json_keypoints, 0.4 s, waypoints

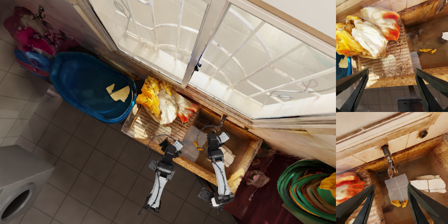R 440 20 396, 60 -11 -79, -32 -94 -11, 69. L 235 275 450, 54 10 -84, -18 -96 -23, 96. Camera 330 362 1678, 6 3 -100, 49 -87 0
{"right": {"points": [367.7, 34.1, 490.4, 454.3, 62.1, 400.6, 425.9, -21.2, 390.9]}, "left": {"points": [170.2, 263.6, 550.2, 224.2, 219.8, 436.5, 245.2, 330.7, 462.8]}}

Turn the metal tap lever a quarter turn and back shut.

{"right": {"points": [353.4, 27.8, 498.8, 437.7, 56.7, 406.8, 410.4, -28.2, 398.7]}, "left": {"points": [170.2, 263.6, 550.1, 223.9, 219.4, 436.2, 245.1, 331.0, 462.7]}}
